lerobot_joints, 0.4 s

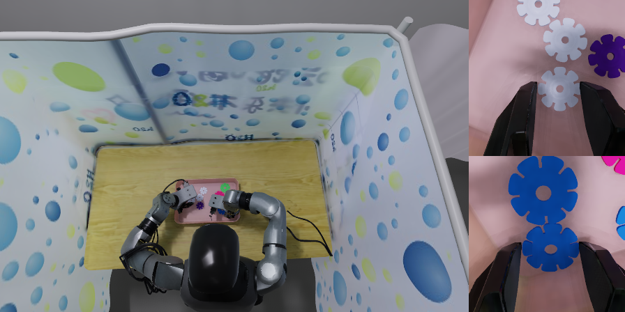R joints -95 -21 92 12 88 66 -2, 230 -25 14, 0 1 -100, 95 -30 0, 40. L joints -31 57 -29 -8 -16 43 -46, 267 148 14, 23 -46 -86, -89 -45 -1, 30. Camera 44 -23 1134, 36 0 -93, 4 -100 2
{"right_j1.pos": -95.0, "right_j2.pos": -21.4, "right_j3.pos": 91.9, "right_j4.pos": 12.5, "right_j5.pos": 87.6, "right_j6.pos": 66.2, "right_j7.pos": -1.6, "right_grip.pos": 49, "left_j1.pos": -31.3, "left_j2.pos": 57.0, "left_j3.pos": -28.8, "left_j4.pos": -7.9, "left_j5.pos": -16.3, "left_j6.pos": 43.1, "left_j7.pos": -46.5, "left_grip.pos": 36}

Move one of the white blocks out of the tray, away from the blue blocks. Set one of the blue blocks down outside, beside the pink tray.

{"right_j1.pos": -96.6, "right_j2.pos": -20.8, "right_j3.pos": 91.7, "right_j4.pos": 13.4, "right_j5.pos": 88.4, "right_j6.pos": 68.0, "right_j7.pos": -0.4, "right_grip.pos": 40, "left_j1.pos": -33.2, "left_j2.pos": 57.4, "left_j3.pos": -28.9, "left_j4.pos": -10.4, "left_j5.pos": -17.0, "left_j6.pos": 48.6, "left_j7.pos": -46.9, "left_grip.pos": 28}
